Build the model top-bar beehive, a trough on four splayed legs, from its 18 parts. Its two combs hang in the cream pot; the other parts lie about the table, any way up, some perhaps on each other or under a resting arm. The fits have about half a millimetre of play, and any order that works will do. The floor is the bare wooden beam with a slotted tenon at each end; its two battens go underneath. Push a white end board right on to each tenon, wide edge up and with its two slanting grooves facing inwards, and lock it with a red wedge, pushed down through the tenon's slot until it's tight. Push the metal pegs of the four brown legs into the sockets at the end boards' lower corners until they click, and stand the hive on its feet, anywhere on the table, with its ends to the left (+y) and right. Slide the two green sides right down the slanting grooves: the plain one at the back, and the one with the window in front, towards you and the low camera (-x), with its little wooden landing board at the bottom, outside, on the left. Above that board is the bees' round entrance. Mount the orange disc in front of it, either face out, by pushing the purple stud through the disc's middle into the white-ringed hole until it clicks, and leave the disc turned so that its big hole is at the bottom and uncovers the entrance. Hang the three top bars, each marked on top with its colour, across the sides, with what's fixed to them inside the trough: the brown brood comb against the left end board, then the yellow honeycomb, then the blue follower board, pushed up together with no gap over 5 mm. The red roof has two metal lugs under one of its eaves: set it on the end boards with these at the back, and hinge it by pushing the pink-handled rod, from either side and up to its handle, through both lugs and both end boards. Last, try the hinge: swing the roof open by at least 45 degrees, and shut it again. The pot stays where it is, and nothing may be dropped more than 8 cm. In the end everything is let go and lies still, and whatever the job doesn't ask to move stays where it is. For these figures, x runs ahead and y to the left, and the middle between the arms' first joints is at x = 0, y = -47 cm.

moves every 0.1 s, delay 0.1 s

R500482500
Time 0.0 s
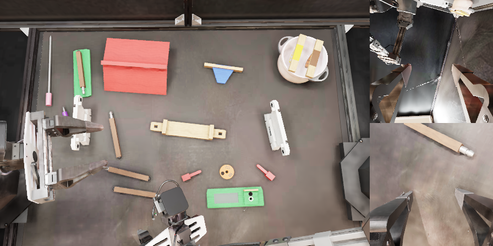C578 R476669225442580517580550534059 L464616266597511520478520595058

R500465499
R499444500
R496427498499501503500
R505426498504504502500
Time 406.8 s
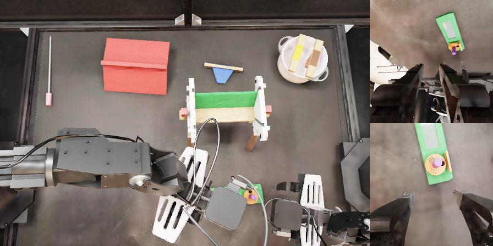C578 R548665237455589510508493599055 L504635239543585471535514593021

R492494500497496498500 L464474501503495505500
R492494500497495498500 L463476501504494505500
R492495499497496498500 L465477503504494504500
R492494500497495498500 L465478505505494504500
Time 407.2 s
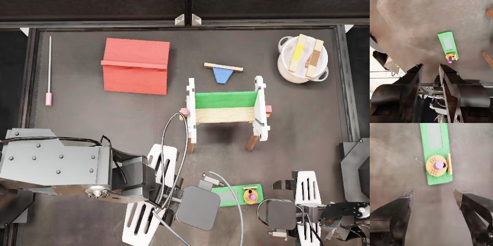C578 R547664238459591506499493600055 L492628240538590478525513596021

R493495500497494497500 L464480507505493505500
R493495501497495497500 L465482508505493504500
R492495501497494496500 L467482508506492503500
R492495501497494496500 L469485509506492503500
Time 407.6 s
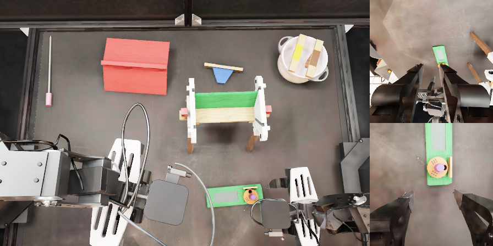C578 R546664238464593501488495599055 L480623244534593487514508599021

R492496502498495496500 L474487507505493502500
R493496501498498498500 L484491503503497501500
R493496500498497498500 L487493502503498501500
R493496501498496498500 L488494502502497501500
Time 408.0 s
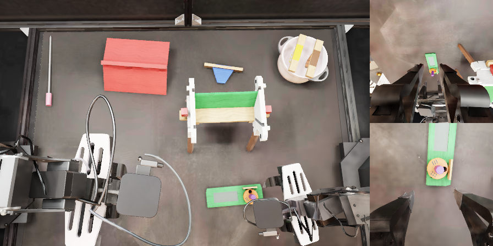C578 R546663239470595498480496598055 L472620247531595494506504600021

R492495501498496498500 L488493503502497500500
R493495501498497499500 L490493502502497500500
R493496501 L493495501
R493496501499499500500 L494495499501499500500
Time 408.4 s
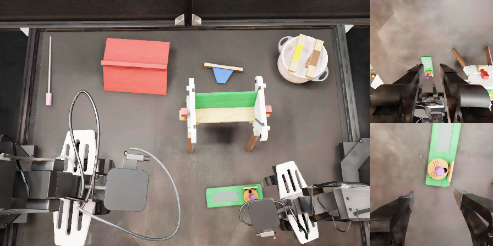C578 R545663239473596495474498597055 L468619249530595498501502600021

R493496501499498499500 L494496500501499500500
R493495501499498499500 L494496500501498500500
R493496501498498500500 L493496501502498500500
R493496500 L495497500
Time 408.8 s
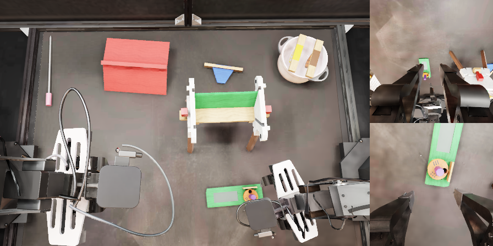C578 R545663240476597494470499595055 L466618250529596500498501600021

R493496500 L498497497
R494497500 L500497497
R494496500 L500498497
R495497500 L501497497
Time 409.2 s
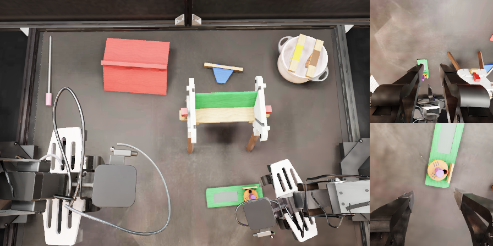C578 R544662240476597493470500596055 L465618250529596501497500600021

R496498501 L500498497
R498499500 L501498497
L501498499
hold
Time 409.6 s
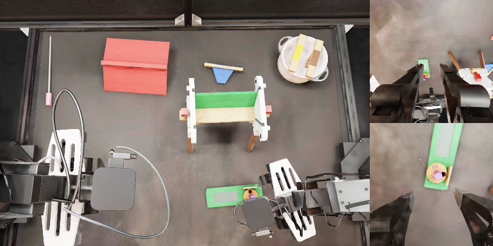C578 R543662240475597493471500596055 L465618249529596501498500600021

L501498499
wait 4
R498506501501499499500
R496513501
R493515502
R493515502501498501500
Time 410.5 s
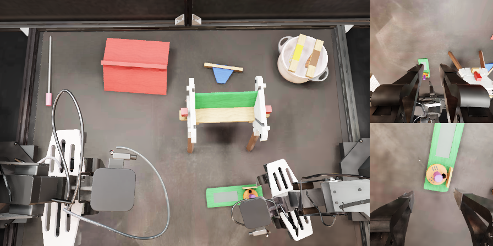C578 R542665240476597493470499595055 L465618249529596501498500600021

R495510502
R497509501
R498509500
R498510500
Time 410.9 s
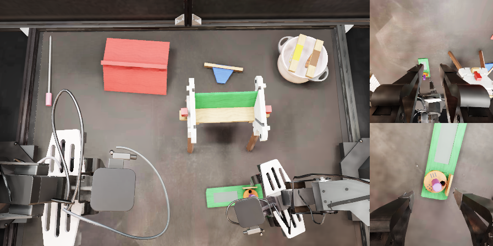C578 R540668240475597493469499595055 L465618249530596501498500600021

R500508500
R500507500
R501508500
R500507499
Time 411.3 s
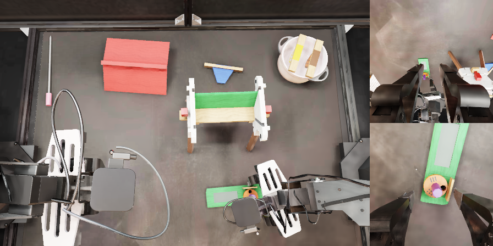C578 R539671240475597493469498595055 L465618249530596501498500600021

R502506500
R503504500
R502502500
R502502500
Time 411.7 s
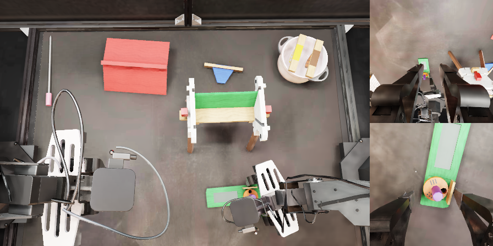C578 R539672240475597493469498595055 L465618249530596501498500600021

R503502500
R503502500
R503501500
R502501500
R503501500
R502501500
hold
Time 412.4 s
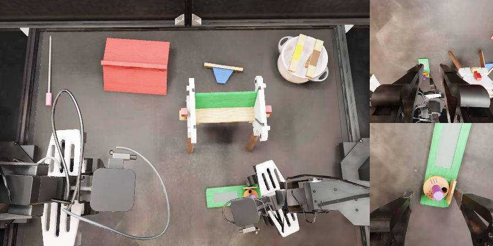C578 R540672240475597493469499595055 L465618249530596501498500600021

hold
hold
R500500500500500500460
R500500500500500500460
R500500500500500500460
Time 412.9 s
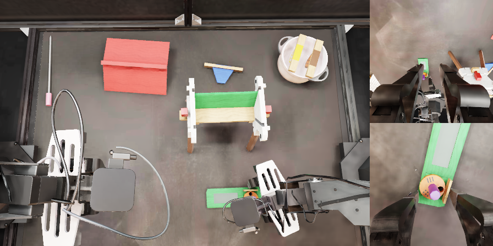C578 R540672240475597493469499595040 L465618249530596501498500600021

R500500500500500500462
R500500500500500500462
R500500500500500500462
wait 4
R500500500500506500490
R500500500500511500490
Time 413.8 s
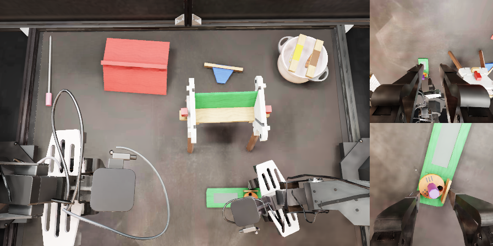C578 R540672240475597494472499596038 L465618249530596501498500600021

R500500499500513500490
R500500500500514500490
R501501499500514500490
R501501499501513500490
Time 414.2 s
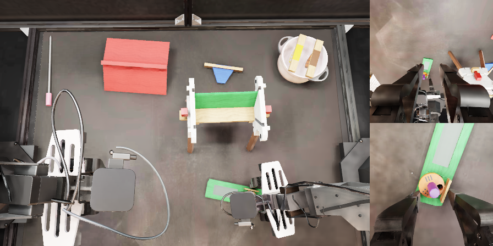C578 R539672240475597498490499600030 L465618249530596501498500600021

R501501499501513500470
R501500499501513500489
R500500499500513500494
R500500500500513500495
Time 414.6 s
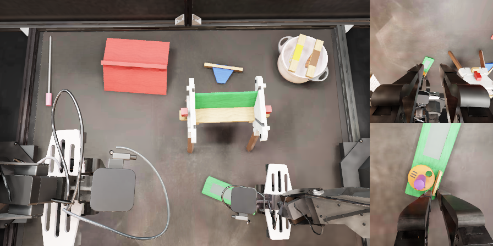C578 R540672240475597503509499600005 L465618249530596501498500600021

R499500499500514501495
R498500500501514500496
R498500499501513500496
R498500499501513500496
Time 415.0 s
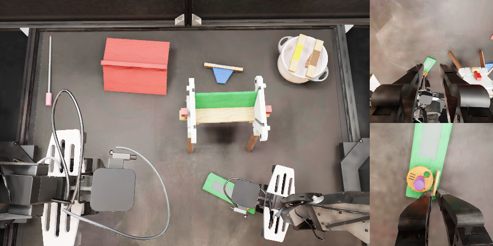C578 R540672240475597508528499596004 L465618249530596501498500600021

R498499499500514500496
R498499499500514501497
R498500499501514500497
R498500498501514500497
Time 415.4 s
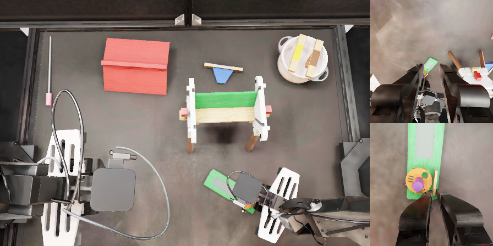C578 R540672240477597512545500589004 L465618249530596501498500600021

R497499498500514500497
R497499498500514501497
R498500498500514500498
R498500498501514500498
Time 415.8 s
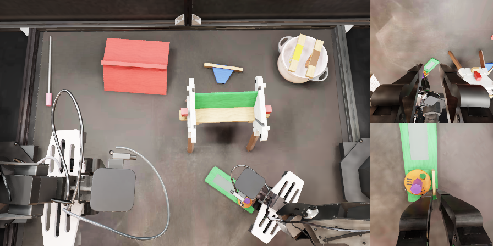C578 R540672241480597516562499579003 L465618249530596501498500600021

R498499498501513500498
R498500497500513500498
R498500497500514501498
R498500497500514501498
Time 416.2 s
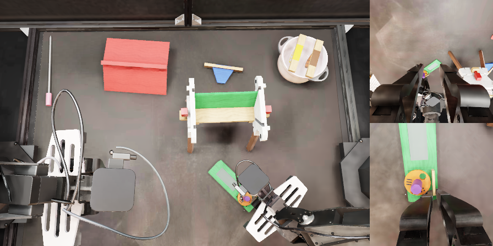C578 R540672241484597520575499566003 L465618249530596501498500600021

R497499497500514501498
R497499497500513500498
R497500497500514500498
R497500496500514500498
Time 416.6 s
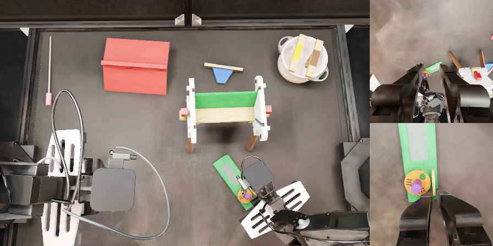C578 R540672241488597523586499551003 L466618249530595501498500600021

R497499496500514501498
R497499496500514501498
R497500496500514501498
R497499496500514501498
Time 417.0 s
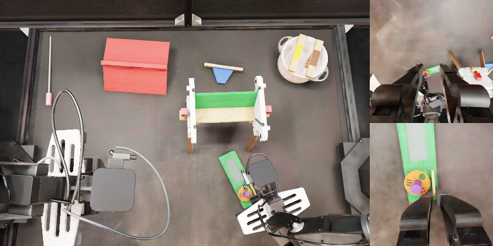C578 R539672241492596525594499534003 L466618249530595501498500600021

R497500496500514500498
R497500496500514500498
R497500496499514501498
R497500496500514501498
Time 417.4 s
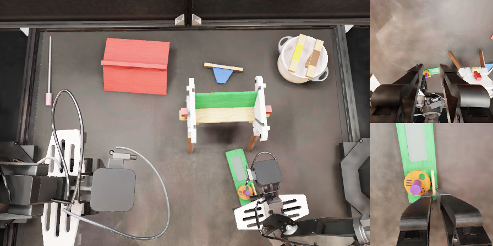C578 R539672241496596526598499518003 L466618249530595501498500600021

R497500497500515501498
R497499497500515500498
R498500497499515500498
R498500498499515500498
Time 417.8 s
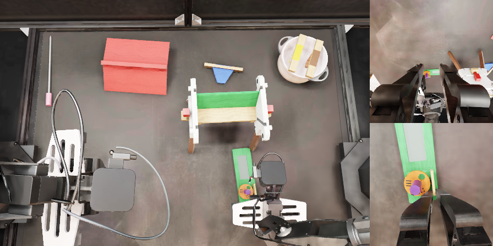C578 R539672241501596526600499500003 L466618249530595501498500600021

R498500499500516500498
R498500499500516500498
R498500499500511501498
R498499499500505501498
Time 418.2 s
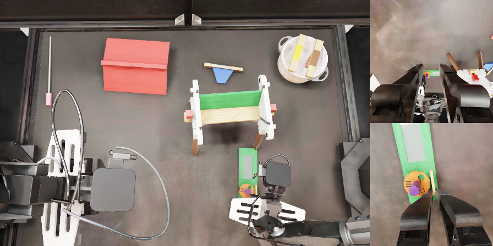C578 R539672240505597526598499481003 L466618249530595501498500600021

hold
R497500500
R498500499
R497500500
R498500500
R498499500
R498500500
R498499500
R498499500
R498500500
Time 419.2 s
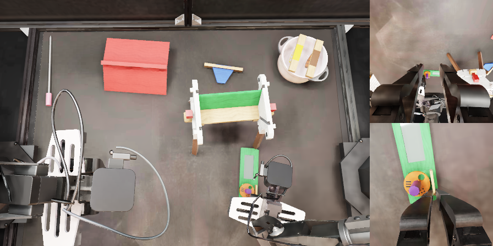C578 R539672240506597526598500479003 L466618249530595501498500600021

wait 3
R499500500500500500540
R500500500500500500540
R500499500500500500534
R500499501500500500515
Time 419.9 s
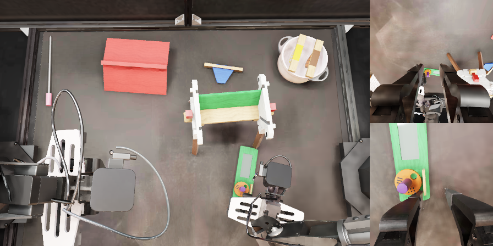C578 R538672240505597525598500479041 L466618249530595501498500600021

R500499501500500500505
hold
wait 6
R499483496500499500500
R499467493500498500500
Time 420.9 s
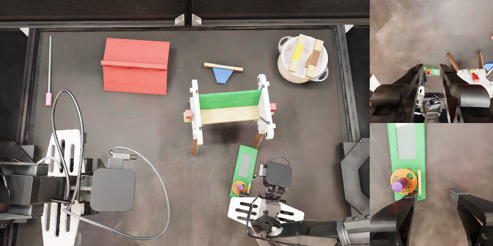C578 R539671240506597525598499479046 L466618249530595501498500600021

R496461494500490500500
R494464495500482501500
R494473497500478501500
R494478499500478501500
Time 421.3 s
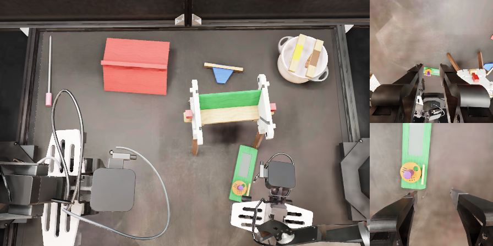C578 R538660240502597526600499496046 L466618249530595501498500600021

R494485500500478501510
R493489500500478501510
R493498500500477502506
R495505501500478501500
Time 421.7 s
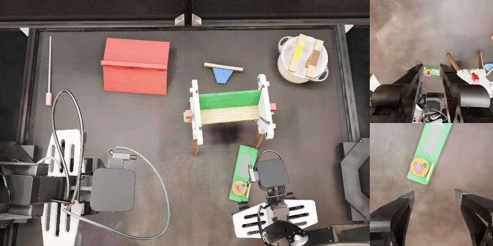C578 R536656240495597525597499524055 L466618249530595501498500600021

R497509501500482500500
R498509502500487500500
R499510501500490500500
R499508501500493501500
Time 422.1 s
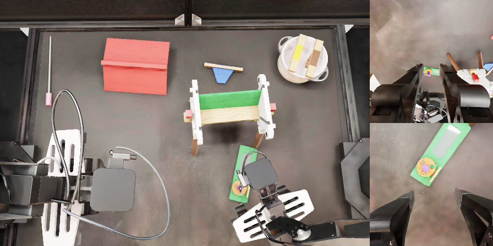C578 R534658241490597524591500541055 L466618249530595501498500600021

R500509500500493500500
R500510501500492500500
R500508499500493500500
R501507500501496499500
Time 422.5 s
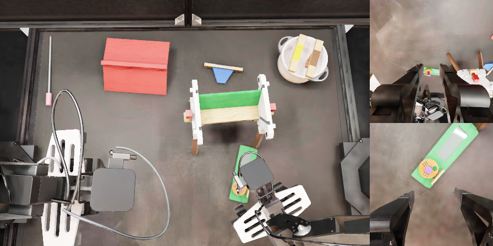C578 R534660241487597522588501548055 L466618249530595501498500600021

R501505499
R501504499
R501504499
R501504498
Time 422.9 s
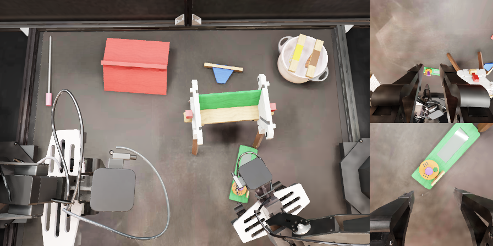C578 R534660241487597523587500549055 L466618249530595501498500600021

R501503499
R501502499
hold
hold
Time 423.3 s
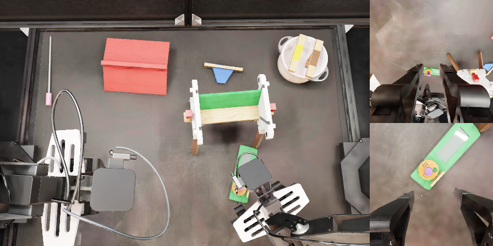C578 R534661241487597523587500550055 L466618249530595501498500600021

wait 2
R500500499500507501500
R500502500500514500500
R499501501500519500500
R497500501499520501500
R495499501499520501500
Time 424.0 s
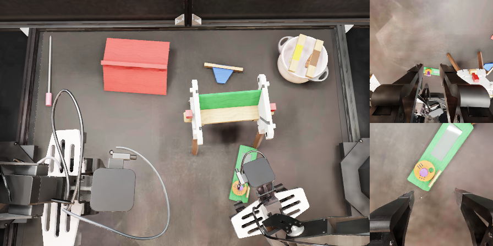C578 R535663241492596525595499532055 L466618249530595501498500600021

R495499501499520501500
R495499501500521501500
R495498502500522502500
R495498502499521502500
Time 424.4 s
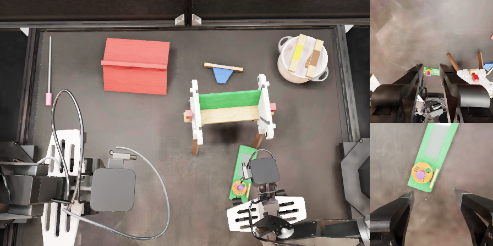C578 R534663241498596527600499509055 L466618249530595501498500600021

R495499503499521501500
R495499503499522501500
R495499503500522501500
R496498502500521501500
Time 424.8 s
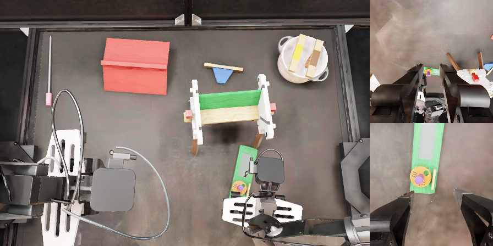C578 R534664242504596526599500484055 L466618249530595501498500600021

R496498502499521501500
R496499502499522501500
R496500503499522501500
R496499502500521501500
